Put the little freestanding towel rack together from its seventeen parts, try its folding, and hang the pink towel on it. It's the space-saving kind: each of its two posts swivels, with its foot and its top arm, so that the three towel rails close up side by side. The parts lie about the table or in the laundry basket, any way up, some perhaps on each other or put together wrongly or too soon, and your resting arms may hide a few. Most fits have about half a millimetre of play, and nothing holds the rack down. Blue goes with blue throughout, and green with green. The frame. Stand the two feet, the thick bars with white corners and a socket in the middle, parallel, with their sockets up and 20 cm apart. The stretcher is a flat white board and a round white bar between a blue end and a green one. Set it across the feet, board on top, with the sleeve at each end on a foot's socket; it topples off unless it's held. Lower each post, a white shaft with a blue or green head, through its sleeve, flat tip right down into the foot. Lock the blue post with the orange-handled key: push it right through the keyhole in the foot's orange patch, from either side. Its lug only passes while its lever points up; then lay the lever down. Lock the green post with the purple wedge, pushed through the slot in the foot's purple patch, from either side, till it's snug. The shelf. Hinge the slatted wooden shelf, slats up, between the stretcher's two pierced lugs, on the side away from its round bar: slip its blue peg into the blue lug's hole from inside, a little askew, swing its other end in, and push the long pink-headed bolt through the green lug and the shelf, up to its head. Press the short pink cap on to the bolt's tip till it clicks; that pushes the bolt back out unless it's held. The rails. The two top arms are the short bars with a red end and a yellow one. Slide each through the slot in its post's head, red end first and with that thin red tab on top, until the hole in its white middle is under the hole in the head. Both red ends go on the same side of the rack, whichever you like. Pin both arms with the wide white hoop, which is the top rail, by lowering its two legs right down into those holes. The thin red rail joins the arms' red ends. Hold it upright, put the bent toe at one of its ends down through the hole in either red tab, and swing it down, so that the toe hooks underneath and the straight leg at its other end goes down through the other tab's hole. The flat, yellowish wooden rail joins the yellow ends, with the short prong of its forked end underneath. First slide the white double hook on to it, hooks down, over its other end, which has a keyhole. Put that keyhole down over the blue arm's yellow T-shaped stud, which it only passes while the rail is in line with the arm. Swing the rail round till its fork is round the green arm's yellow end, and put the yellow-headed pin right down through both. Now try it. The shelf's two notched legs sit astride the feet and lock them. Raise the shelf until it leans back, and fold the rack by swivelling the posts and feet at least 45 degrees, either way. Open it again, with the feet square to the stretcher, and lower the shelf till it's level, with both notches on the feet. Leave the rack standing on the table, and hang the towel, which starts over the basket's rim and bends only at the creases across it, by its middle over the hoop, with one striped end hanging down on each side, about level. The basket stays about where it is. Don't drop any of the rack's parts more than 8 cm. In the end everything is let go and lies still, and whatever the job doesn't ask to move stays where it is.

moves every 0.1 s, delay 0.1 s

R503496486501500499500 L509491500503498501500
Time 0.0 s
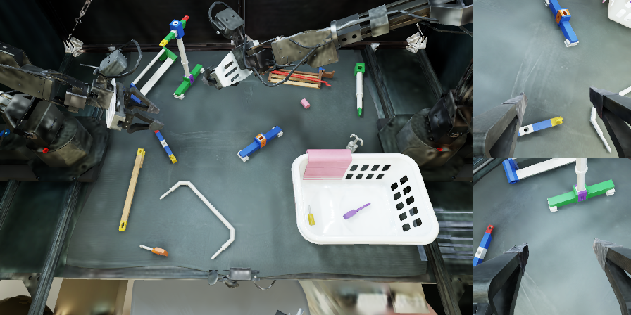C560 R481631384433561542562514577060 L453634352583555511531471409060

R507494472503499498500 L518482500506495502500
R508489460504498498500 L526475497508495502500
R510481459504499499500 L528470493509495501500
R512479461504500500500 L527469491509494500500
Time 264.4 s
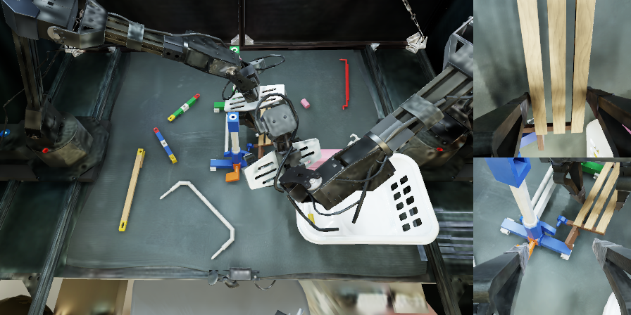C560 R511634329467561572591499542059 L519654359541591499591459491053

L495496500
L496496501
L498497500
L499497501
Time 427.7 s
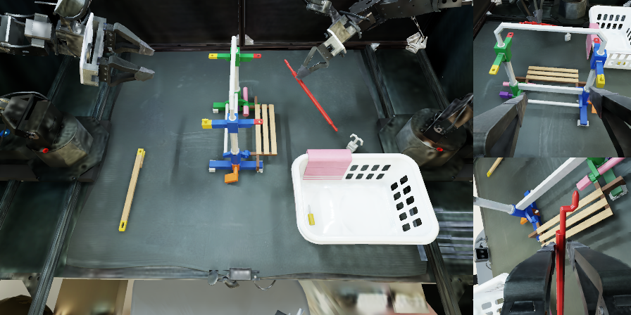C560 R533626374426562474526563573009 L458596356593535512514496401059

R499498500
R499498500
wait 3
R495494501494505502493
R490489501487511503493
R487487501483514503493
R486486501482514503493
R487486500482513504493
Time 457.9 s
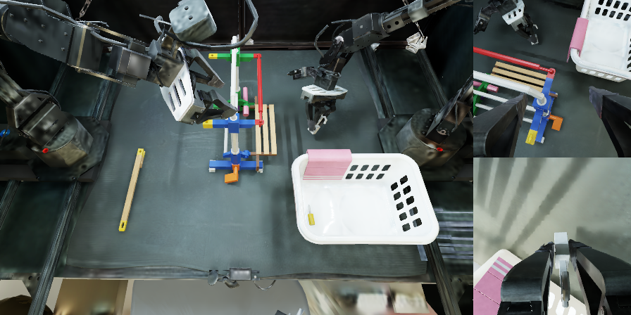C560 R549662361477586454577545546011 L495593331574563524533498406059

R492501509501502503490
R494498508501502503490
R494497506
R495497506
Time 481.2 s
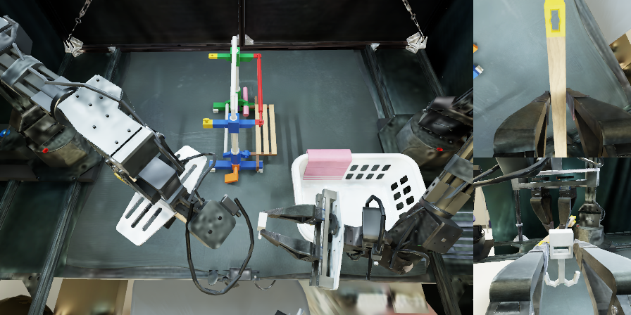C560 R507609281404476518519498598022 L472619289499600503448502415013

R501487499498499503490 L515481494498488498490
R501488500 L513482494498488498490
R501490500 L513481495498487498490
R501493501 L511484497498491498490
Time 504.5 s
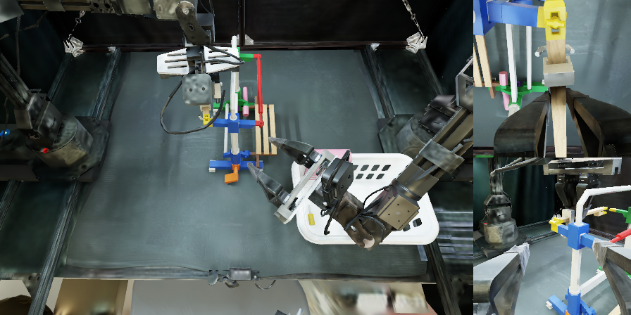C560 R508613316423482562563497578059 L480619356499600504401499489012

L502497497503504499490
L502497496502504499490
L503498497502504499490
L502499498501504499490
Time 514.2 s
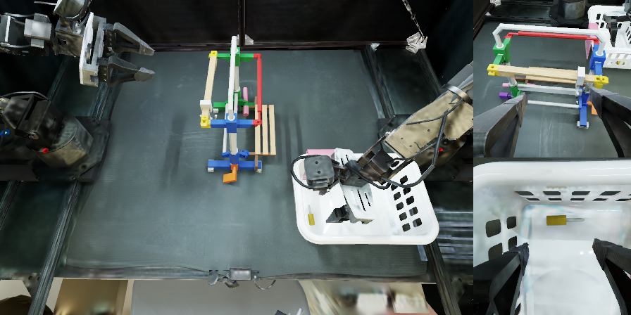C560 R545652302466593489497511599059 L458596356593535512514497401059

R496512503
R496512503
R497509504
R497509504
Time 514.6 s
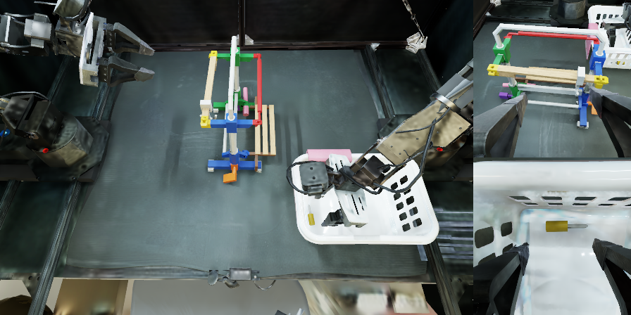C560 R544657301466593488496511599059 L458596356593535512514497401059

R497509504
R497509504
R497508504
R498509505
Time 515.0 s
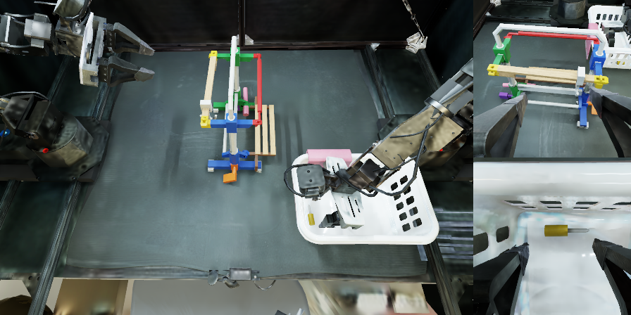C560 R543660301466593488496511599059 L458596356593535512514497401059

R497509504
R498507505
R499504504
R499502504
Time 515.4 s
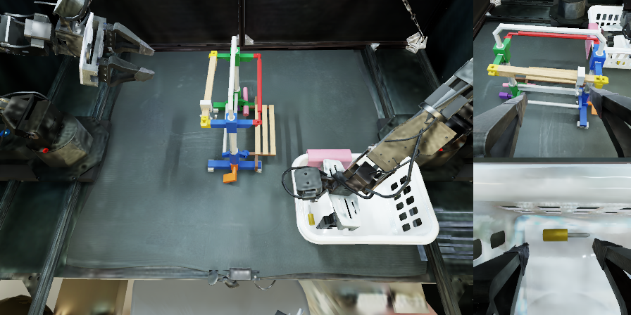C560 R542662301466593488496511599059 L458596356593535512514497401059

R500501504
R500501504
R500501504
R500501503
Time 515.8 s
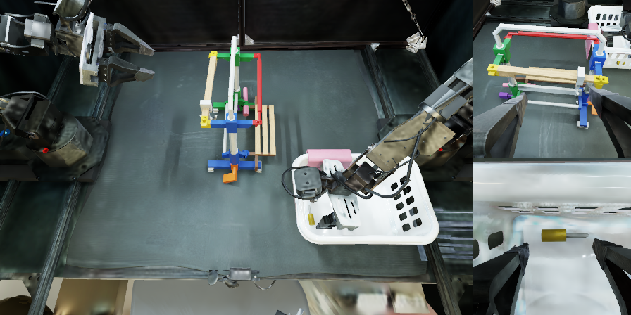C560 R542662302466593489496511599059 L458596356593535512514497401059

hold
hold
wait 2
R499503500
R497507501
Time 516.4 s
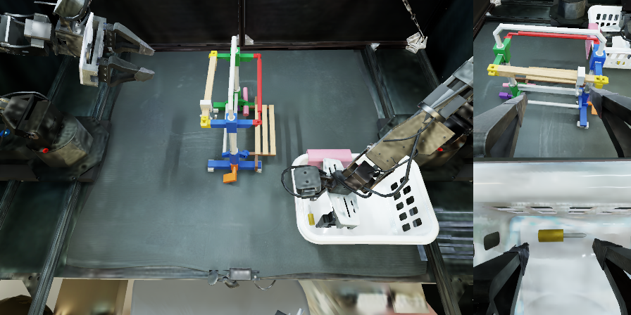C560 R542663302466593489497511599059 L458596356593535512514497401059

R498507501
R499507501
R498508501
R498507501
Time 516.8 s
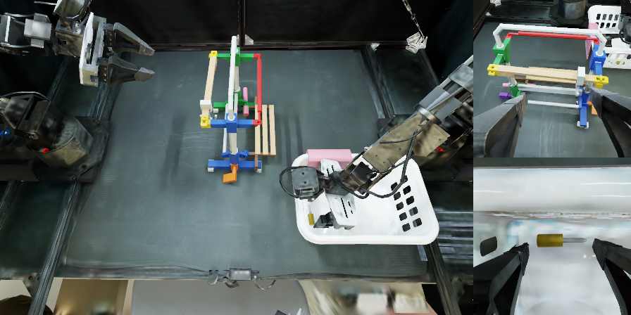C560 R541665302466593489497511599059 L458596356593535512514497401059

R499506503503501500500
R500505503505501500500
R500505504506501499500
R500502502506500500500
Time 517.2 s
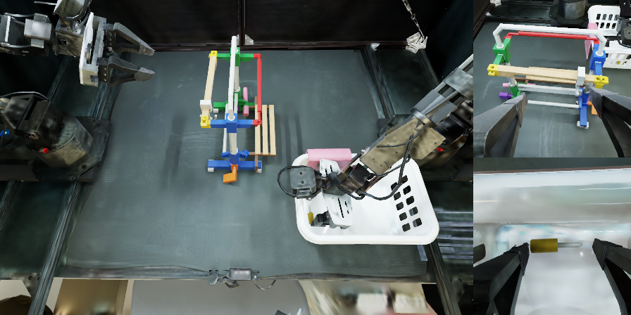C560 R541667305466594493500508600059 L458596356593535512514497401059

R499501499504499500500
R499500497
R498500497
R498499496
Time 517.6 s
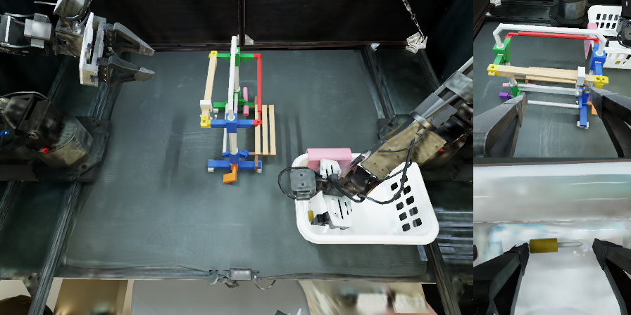C560 R541667306466594497500504600059 L458596356593535512514497401059

R499500496
R498499496
R499500497
R500499497
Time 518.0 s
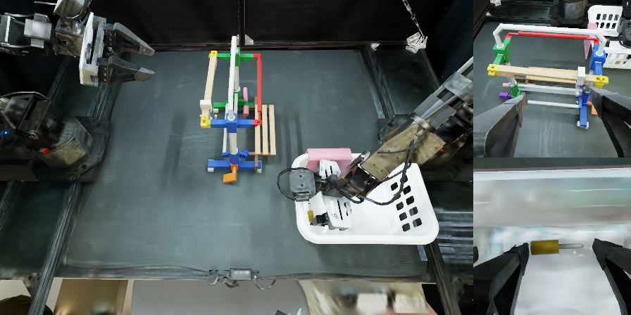C560 R541667305466594497500503600059 L458596356593535512514497401059

hold
hold
hold
hold
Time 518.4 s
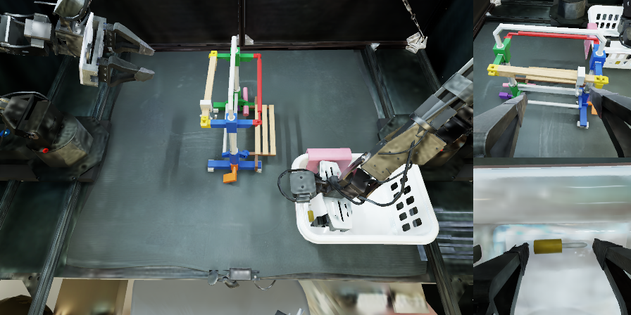C560 R541667305466594497499503600059 L458596356593535512514497401059

hold
R499500501500501500494
R499500501500501500494
R500500501500500500487
R500500501500500500487
R500500501500500500487
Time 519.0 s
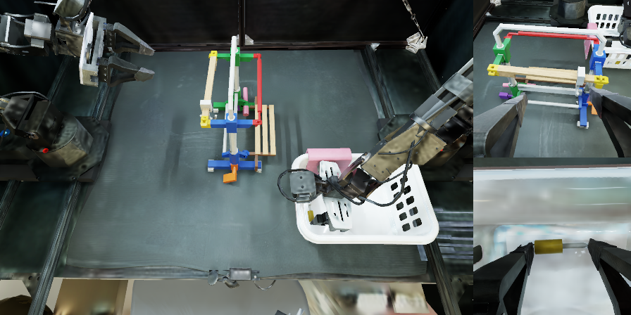C560 R541667304466594497499503600050 L458596356593535512514497401059

R500500501500500500487
R500500501500500500494
R500496500500500500494
R501492499500501500494
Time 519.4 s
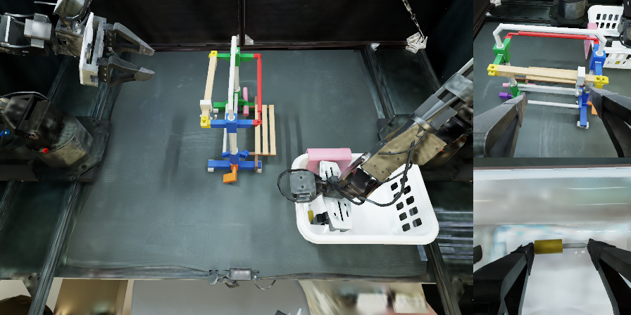C560 R541667304466594497499503600049 L458596356593535512514497401059

R503483499500501500504
R504475498
R506468496
R506464497
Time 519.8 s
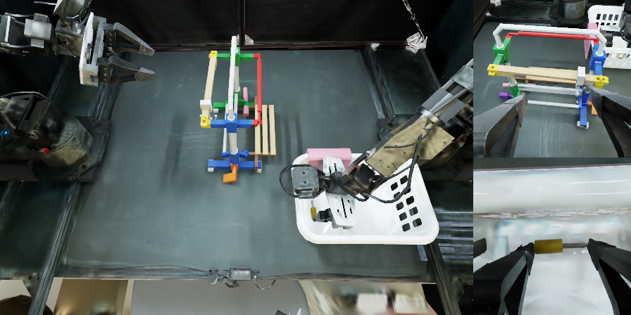C560 R542662305467594498501503600049 L458596356593535512514497401059

R507456497
R509449497
R502445496500497501500
R494446495500497500500
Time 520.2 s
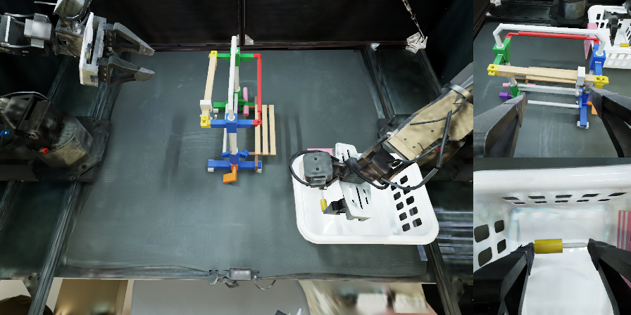C560 R544647305467594498500503600049 L458596356593535512514497401059

R480459495500497499500
R469472497500497499500
R468484500
R465493500501498499500
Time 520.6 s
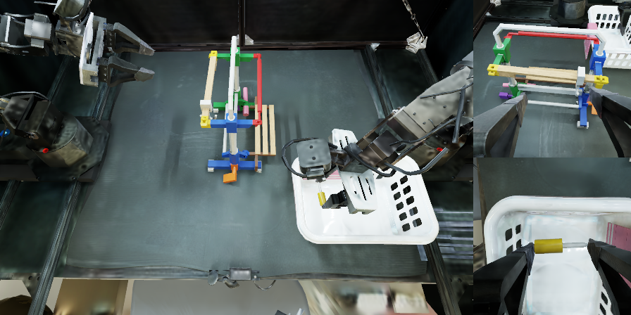C560 R538634303468595496495502600049 L458596356593535512514497401059

R461497498501497498500
R464500499500497498500
R463504498500498499500
R461508498500497499500
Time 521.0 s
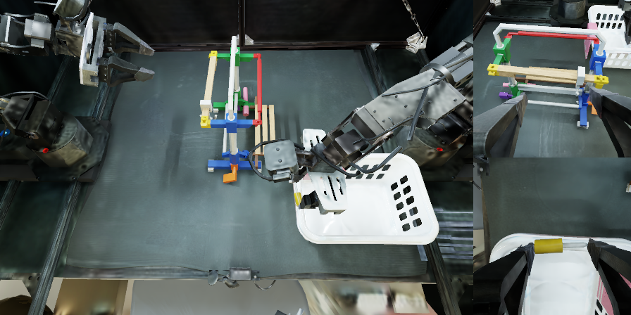C560 R526634302470595496491502600049 L458596356593535512514497401059

R466507498500497499500
R466510499501497499500
R464514498501497499500
R468514498501497499500
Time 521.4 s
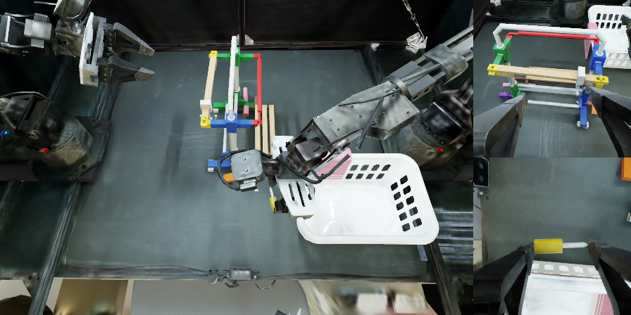C560 R514638301473596496487501599049 L458596356593535512514497401059

R470517498500498499500
R471522498500497499500
R474521499
R476523499500498500500
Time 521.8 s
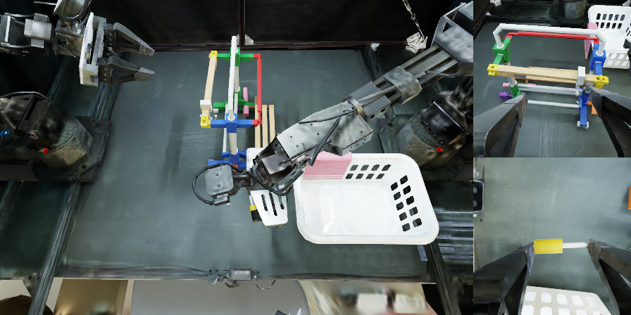C560 R505646300475597496483500599049 L458596356593535512514497401059

R478526498
R482522499500498501500
R486519498
R489517500
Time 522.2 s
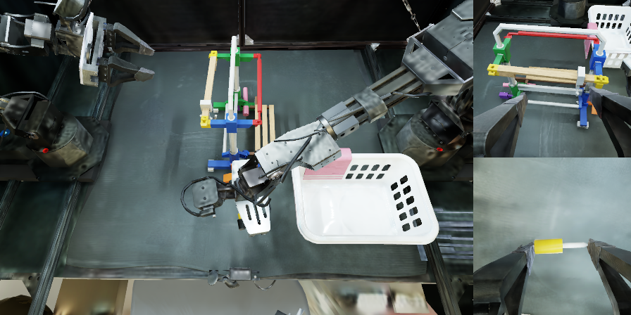C560 R499656299477597496481499598049 L458596356593535512514497401059

R491516499499499501500
R491512500
R492505500
R494503501
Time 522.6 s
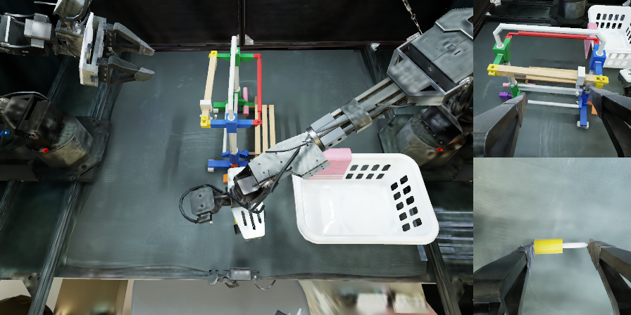C560 R497664299477597496480500598049 L458596356593535512514497401059

R495502500
R496504501
R497502500
R498504502
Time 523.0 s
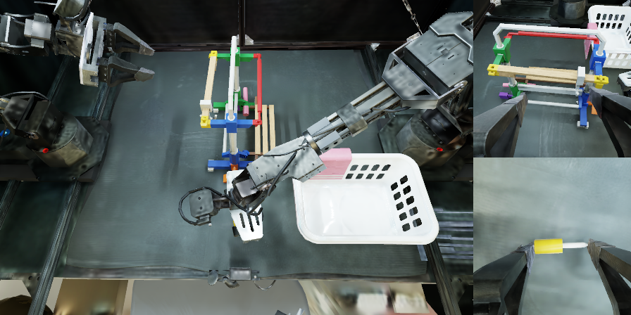C560 R496666299477597495479500598049 L458596356593535512514497401059

R499505502
R500503501
R500502502
R500499503
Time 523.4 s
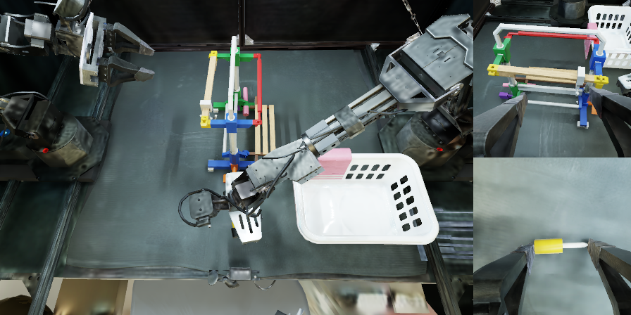C560 R495668298476597495479500598049 L458596356593535512514497401059

R501499503
R501498503
R501498502
R499497502
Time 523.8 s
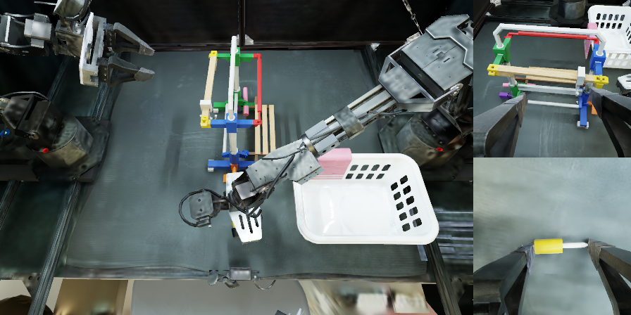C560 R496668298476597495479500598049 L458596356593535512514497401059

R500497501
R500497501
R500498500
R500497500
R499497500
R500498500
R499497500
R499497500500500500514
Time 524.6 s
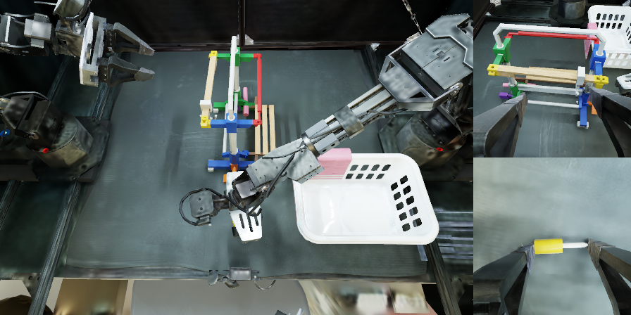C560 R496668299476597495480500598049 L458596356593535512514497401059

R499498499500500500511
R499498499500499500508
R499499499
R499499499
